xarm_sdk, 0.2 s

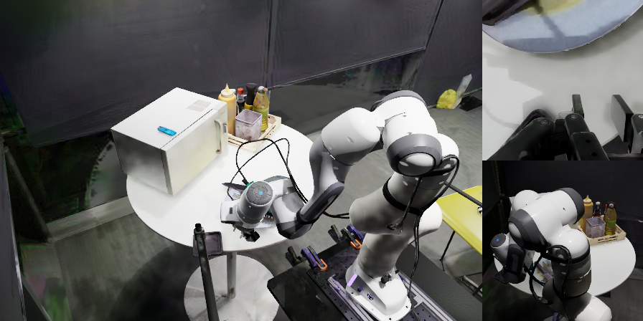R 330 326 54, 40 -6 -92, -88 -29 -36, 30. Camera -372 732 1031, 67 -39 -63, -50 -86 0
arm.set_servo_cartesian([330.4, 325.9, 54.0, -158.4, -9.5, -75.3])
arm.set_gripper_position(287)

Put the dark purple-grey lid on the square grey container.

arm.set_servo_cartesian([349.5, 340.2, 70.2, -158.3, -3.5, -79.7])
